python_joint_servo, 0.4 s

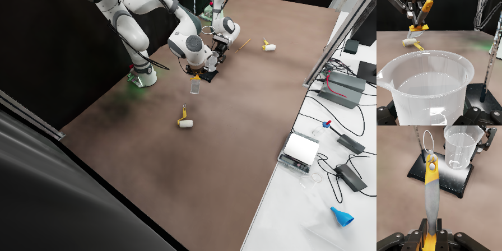R joints -107 18 107 -144 11 125 -121, 386 -432 161, -24 43 -87, 91 42 -4, 17. L joints -62 50 6 -93 -127 132 146, 351 -212 74, -9 -95 -31, -100 9 1, 85. Camera 844 -1138 868, -35 42 -84, 83 56 -6
right.servo_j([-1.864, 0.311, 1.861, -2.517, 0.200, 2.177, -2.109])
right.gripper.move(0.017)
left.servo_j([-1.088, 0.875, 0.100, -1.626, -2.215, 2.303, 2.542])
left.gripper.move(0.085)

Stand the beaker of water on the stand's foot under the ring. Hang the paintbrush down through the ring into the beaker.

right.servo_j([-1.967, 0.478, 1.939, -2.616, 0.293, 2.265, -2.007])
right.gripper.move(0.000)
left.servo_j([-1.125, 0.936, 0.099, -1.504, -2.207, 2.335, 2.497])
left.gripper.move(0.045)
